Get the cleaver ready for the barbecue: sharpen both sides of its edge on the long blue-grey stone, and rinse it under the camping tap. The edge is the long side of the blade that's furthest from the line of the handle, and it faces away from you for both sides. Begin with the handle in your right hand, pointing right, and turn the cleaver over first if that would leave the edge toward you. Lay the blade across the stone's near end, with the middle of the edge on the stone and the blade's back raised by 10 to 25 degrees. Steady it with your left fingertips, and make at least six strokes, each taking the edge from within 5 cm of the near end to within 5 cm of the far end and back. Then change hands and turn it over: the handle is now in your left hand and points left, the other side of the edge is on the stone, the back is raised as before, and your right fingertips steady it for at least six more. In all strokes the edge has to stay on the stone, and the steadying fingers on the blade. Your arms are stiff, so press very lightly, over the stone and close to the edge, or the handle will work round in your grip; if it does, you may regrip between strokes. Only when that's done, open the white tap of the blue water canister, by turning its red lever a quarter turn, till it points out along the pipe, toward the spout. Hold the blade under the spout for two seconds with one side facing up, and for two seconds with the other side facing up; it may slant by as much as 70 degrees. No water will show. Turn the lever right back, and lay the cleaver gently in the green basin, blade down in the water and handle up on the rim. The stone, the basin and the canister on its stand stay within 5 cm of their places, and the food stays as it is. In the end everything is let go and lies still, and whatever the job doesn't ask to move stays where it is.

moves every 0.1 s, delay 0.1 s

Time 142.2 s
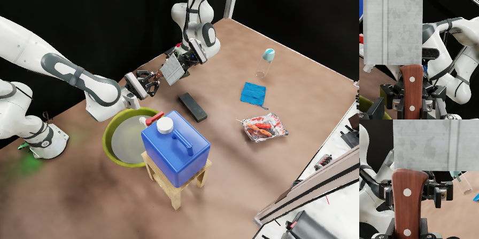C556 R480672431572504569556556439028e348586378 L486666431426491433449442564062e530583557

L493498492501500499500
L486497486
L487497485
L485498481
L485500480502500498500
L486502481502500498500
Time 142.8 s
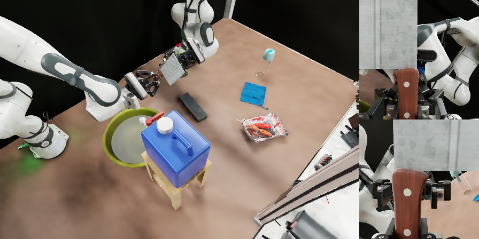C556 R480672431572504569556556439028e348586378 L483663430426490433449443565062e529583557

L486504481503500498500
L487505481503500499500
L488506481
L489507482
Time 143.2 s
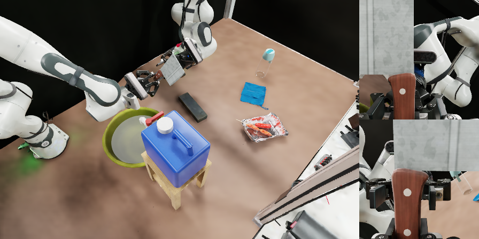C556 R480672431572505569556556438028e348586378 L480662427426491433449444565062e529583556

L489508483
L489507483
L489507483
L491507485
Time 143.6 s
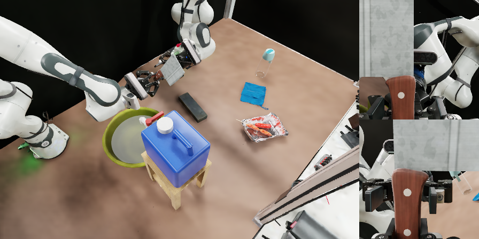C556 R480672431572505569556556438028e348586378 L479662425426491433449443565062e528583554

L493507486
L494508488
L495507489
L495507489
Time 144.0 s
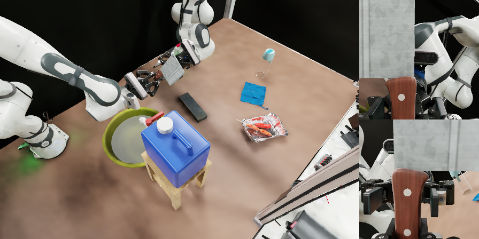C556 R480671431572505569556556438028e348586378 L478662424426491433449443565062e528583553

L495507490
L496506491
L498505493
L500503496
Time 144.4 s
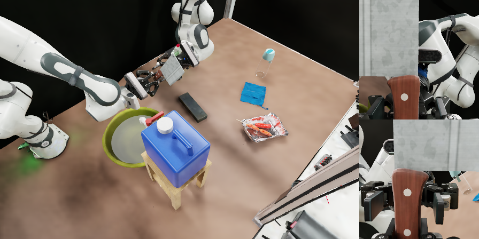C556 R480671431572505569556556438028e348586378 L476663422426492433448443564062e527583552

L502501498
L502499500
L502498501
L501498502
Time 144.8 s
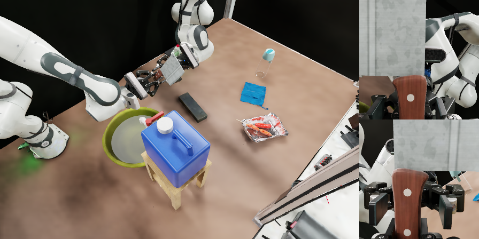C556 R480671431572505569556556438028e348586378 L476664421426493433448442563062e527583550

L500498502
L500498502
L500498502
L500498502
L500498502
L500498502
L500498502499500500460
L500498502499500500460
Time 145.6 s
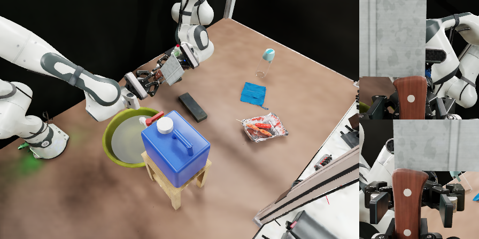C556 R480672431572505569556556438028e348586378 L476664421426493433448442563061e527583550

L500499502499500500460
L500499502500500500460
L500500502500500500462
L501501502500500500472
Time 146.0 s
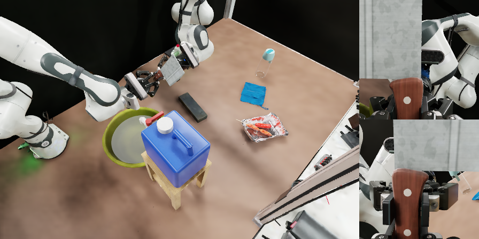C556 R480672431572505569555556438028e348586378 L476664421426493433448442563028e527583550

L501501502500500500473
L501501502500500500473
L501501502
L501501502
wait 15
R500499500500500500521
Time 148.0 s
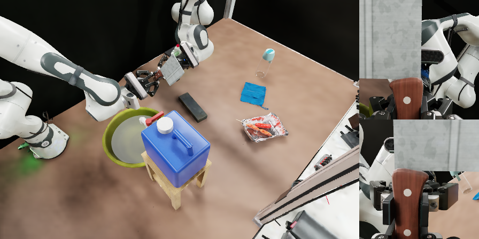C556 R480672431572505569555556438028e348586379 L476664422426493433448442563028e527583551

R500499500500500500521
R500499499500500500521
R500503499500501501513 L500498498
R501506498 L496496497
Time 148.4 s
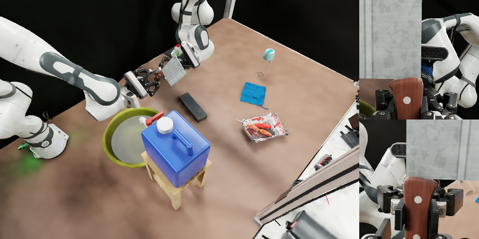C556 R480670432571504570557555439047e347586378 L478665422427493432448441562028e527583551

R501507498 L494496498
R501507498 L494496498
R501507498 L494496498
R501507498 L495495498
R501506498 L496495497
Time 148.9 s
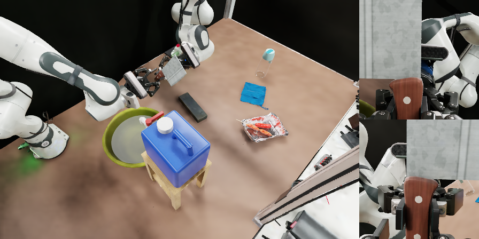C556 R480670431572504570557555439049e347586378 L477665422427493432448442563028e527583551

R501505499 L498496497
R501505500 L500497497
R490504491 L501500498
R479503481499499501500 L502502500501500500490
